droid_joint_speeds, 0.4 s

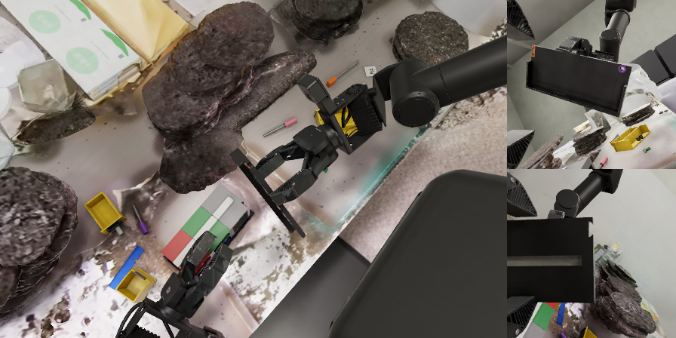R joints -27 -73 74 -113 -82 -4 39, 298 -74 260, 14 98 -16, 69 -21 -69, 88. L joints -69 49 -138 -100 -61 30 57, 292 32 234, 17 -98 9, 50 0 -86, 102. Camera 178 68 946, 22 -23 -95, -72 -69 0

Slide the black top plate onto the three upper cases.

[0.13, 0.46, -0.17, 0.32, -0.30, 0.20, 0.17, 0.56, 0.00, 0.00, 0.00, 0.00, 0.00, 0.00, 0.00, 0.06]
